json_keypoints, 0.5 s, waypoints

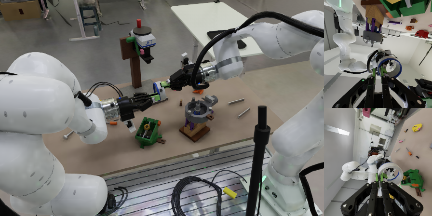R 367 2 256, -5 100 -7, 31 -5 -95, 9. L 337 41 226, 6 -100 8, 97 4 -23, 19. Camera -397 231 834, 72 -21 -66, -28 -96 0
{"right": {"points": [373.3, -117.5, 265.3, 362.5, 2.8, 270.1, 371.4, 1.3, 242.7]}, "left": {"points": [330.1, 160.9, 216.9, 355.7, 42.2, 222.0, 318.1, 40.7, 230.7]}}

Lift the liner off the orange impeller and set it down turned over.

{"right": {"points": [373.3, -117.5, 265.2, 363.9, 2.5, 265.9, 370.1, 1.4, 246.9]}, "left": {"points": [331.0, 148.1, 218.0, 356.6, 29.4, 222.8, 319.0, 27.9, 231.6]}}
